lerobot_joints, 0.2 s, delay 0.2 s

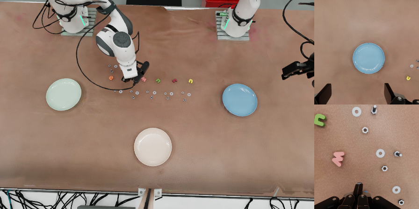R joints 29 24 16 -122 -13 144 -7, 395 -123 63, -1 -1 -100, 88 -48 -1, 4. L joints 0 2 1 -96 1 93 -5, 550 529 419, -6 2 -100, 7 -100 -3, 89. Camera 870 25 1033, -31 0 -95, -2 100 1
{"right_j1.pos": 29.2, "right_j2.pos": 24.4, "right_j3.pos": 15.8, "right_j4.pos": -122.2, "right_j5.pos": -12.9, "right_j6.pos": 144.5, "right_j7.pos": -7.2, "right_grip.pos": 4, "left_j1.pos": -0.5, "left_j2.pos": 1.9, "left_j3.pos": 1.0, "left_j4.pos": -96.0, "left_j5.pos": 1.3, "left_j6.pos": 92.6, "left_j7.pos": -4.9, "left_grip.pos": 100}

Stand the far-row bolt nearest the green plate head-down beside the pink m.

{"right_j1.pos": 34.3, "right_j2.pos": 24.2, "right_j3.pos": 16.6, "right_j4.pos": -123.3, "right_j5.pos": -13.7, "right_j6.pos": 146.1, "right_j7.pos": -0.5, "right_grip.pos": 0, "left_j1.pos": -0.5, "left_j2.pos": 1.9, "left_j3.pos": 1.0, "left_j4.pos": -96.0, "left_j5.pos": 1.3, "left_j6.pos": 92.6, "left_j7.pos": -4.9, "left_grip.pos": 100}
